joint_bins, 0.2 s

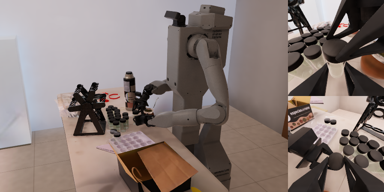R joints 25 -18 20 124 0 -35 11, 394 -42 133, 70 48 -53, 57 -82 1, 44. L joints 4 40 -48 -101 21 -1 30, 395 -33 75, 21 -93 -30, -97 -22 1, 38. Camera 987 1686 914, -33 -88 -34, -93 36 0

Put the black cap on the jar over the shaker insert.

128 128 128 128 128 128 128 95 128 128 128 128 128 128 128 73
